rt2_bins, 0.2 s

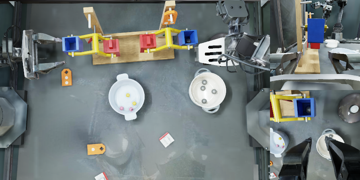R 171 -199 201, 24 20 -95, 10 -98 -18, 26. L 201 231 114, 10 -99 5, -100 -9 3, 59. Camera -2 -9 857, 12 1 -99, 1 -100 -1

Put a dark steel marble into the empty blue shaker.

0 113 119 115 128 133 123 144 128 128 128 128 128 128 1
